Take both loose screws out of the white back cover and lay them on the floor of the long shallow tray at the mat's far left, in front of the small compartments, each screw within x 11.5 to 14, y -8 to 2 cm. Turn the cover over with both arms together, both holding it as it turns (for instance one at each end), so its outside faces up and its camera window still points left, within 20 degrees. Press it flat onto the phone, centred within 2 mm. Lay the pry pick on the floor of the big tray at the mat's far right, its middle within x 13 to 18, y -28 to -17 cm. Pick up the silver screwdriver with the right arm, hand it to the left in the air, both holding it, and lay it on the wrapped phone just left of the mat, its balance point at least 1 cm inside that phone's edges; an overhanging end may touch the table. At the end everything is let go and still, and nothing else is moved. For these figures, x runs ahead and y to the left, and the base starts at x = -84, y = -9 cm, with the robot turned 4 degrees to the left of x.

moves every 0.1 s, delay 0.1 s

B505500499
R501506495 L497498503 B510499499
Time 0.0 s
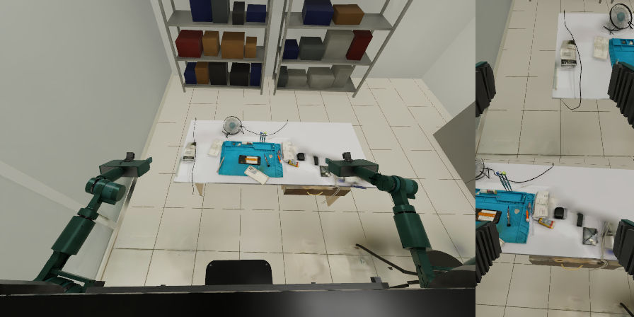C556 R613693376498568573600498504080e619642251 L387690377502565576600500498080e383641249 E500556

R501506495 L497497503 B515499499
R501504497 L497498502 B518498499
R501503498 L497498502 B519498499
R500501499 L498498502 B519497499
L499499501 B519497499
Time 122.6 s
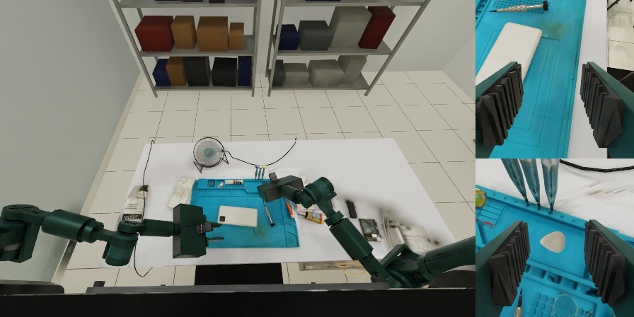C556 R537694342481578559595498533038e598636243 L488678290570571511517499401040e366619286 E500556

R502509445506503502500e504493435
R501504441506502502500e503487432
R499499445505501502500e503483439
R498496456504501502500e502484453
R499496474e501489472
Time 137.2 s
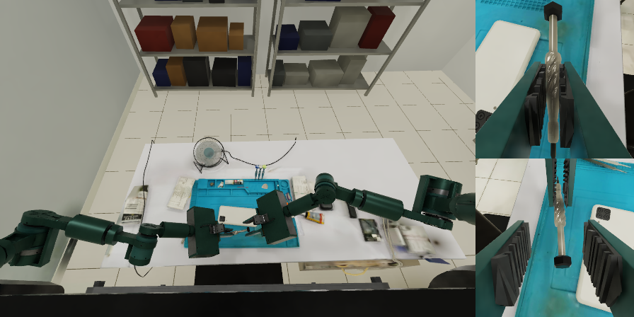C556 R511679293430570488482500598036e633624287 L496688294570570514521499402009e373623282 E500556

L438513571498474499500e462499472
L418516575499471500500e458495468
L403516572500471501500e457492467
L400514561501475502500e461489470
L414509544501481503500e470489475
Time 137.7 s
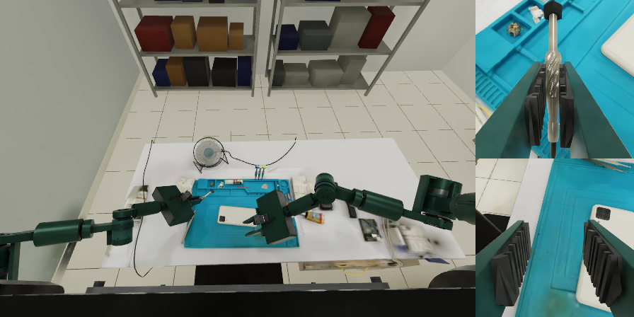C556 R511679293430570488482500598036e633624287 L452695333554570547568497426009e354621268 E500556

L445505525501489502500e482493485
L478502508501496501500e493497494
L496500501
hold
hold
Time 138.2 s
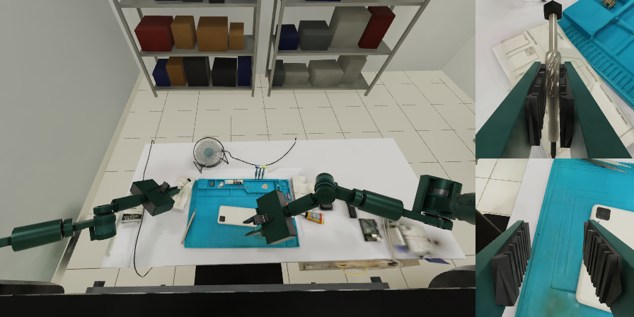C556 R511679293430570488482500598036e633624287 L437697340547571553575501433009e347619262 E500556

hold
L500503500
L500505500
L501505500
L501504500
L500503500
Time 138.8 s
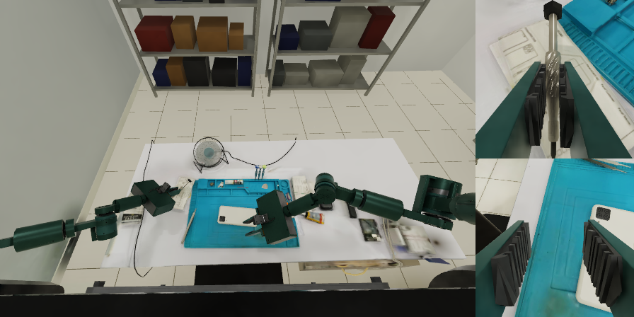C556 R511679293430570488482500598036e633624287 L437698340547571553575501433009e348619262 E500556

L500503500
L500504500
L501504500
L501504499
L500504500
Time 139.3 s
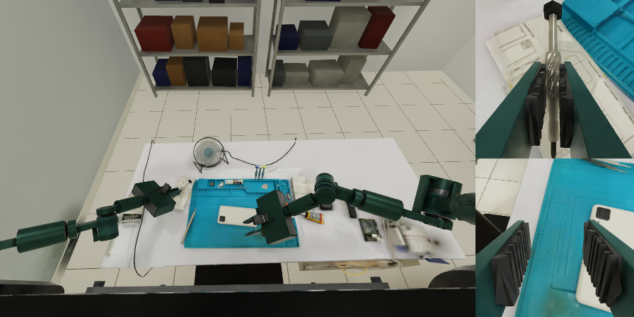C556 R511679293430570488482500598036e633624287 L437700340547571553575501433009e349620261 E500556

L500503500
L500503500
L500503500
L500503500
L500503500
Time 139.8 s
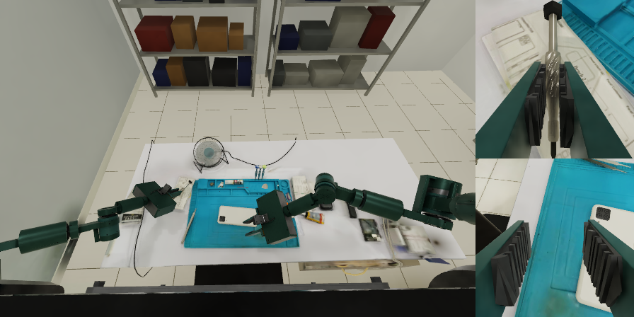C556 R511679293430570488482500598036e633624287 L437702340547571553575501433009e350621261 E500556

L500502500
hold
hold
hold
L500501500500500500522
L500501500500500500522
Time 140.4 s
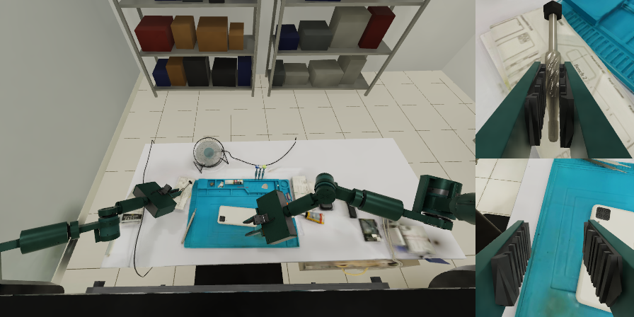C556 R511679293430570488482500598036e633624287 L437702340547571553575501433016e350621261 E500556

L500500500500500500515
hold
hold
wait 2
L500496500
L500492500
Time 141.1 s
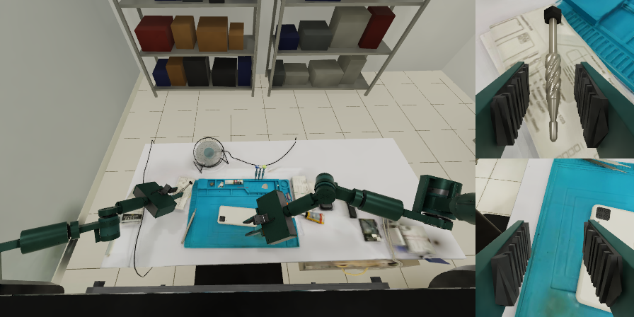C556 R511679293430570488482500598036e633624287 L437702340547571553575500433031e350621261 E500556

L499489499500500500509
L497488497500500500509
L496488496
L496487497
L497491498
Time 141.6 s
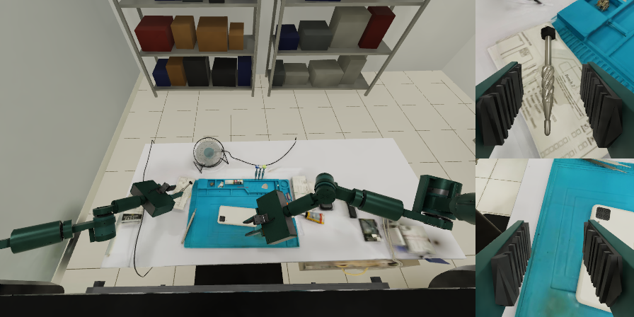C556 R511679293430570488482500598036e633624287 L438695339548570553574499433040e347618261 E500556

L497491498
L496489496
L496487496
L497487497
L497491498
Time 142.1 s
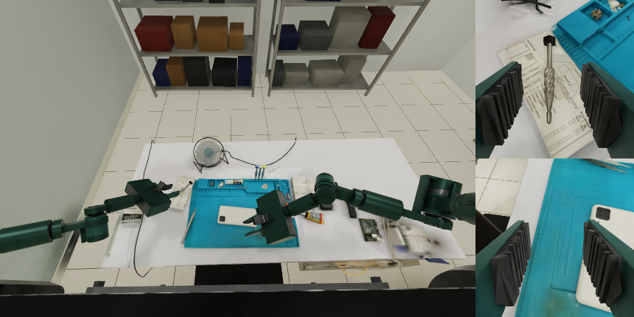C556 R511679293430570488482500598036e633624287 L436689337548570553574499433040e343616261 E500556

L498497499
hold
hold
hold
hold
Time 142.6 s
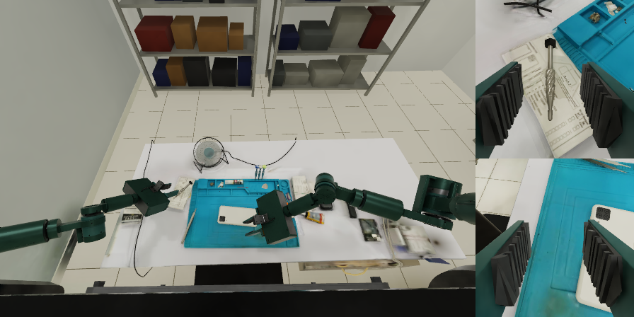C556 R511679293430570488482500598036e633624287 L435688337548570553574499433040e342614261 E500556

hold
hold
hold
hold
hold
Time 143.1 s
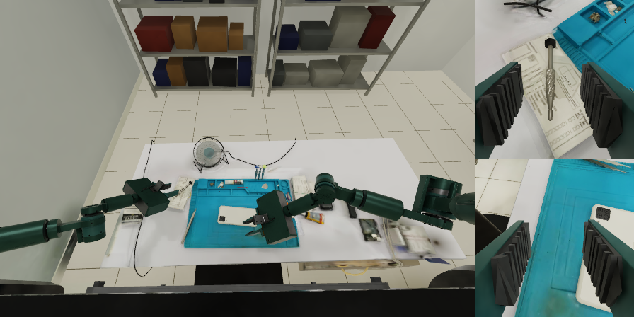C556 R511679293430570488482500598036e633624287 L435688337548570553574500433040e342614261 E500556

hold
hold
hold
hold
hold
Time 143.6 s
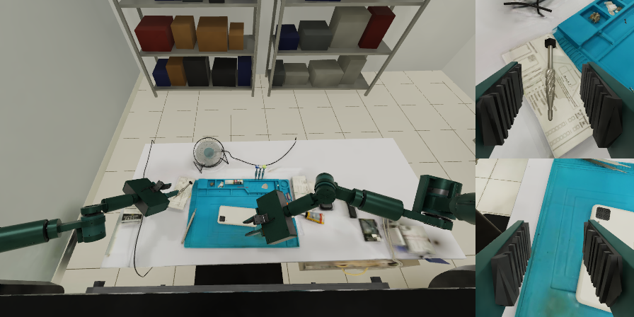C556 R511679293430570488482500598036e633624287 L435688337548570553574500433040e342614261 E500556

done
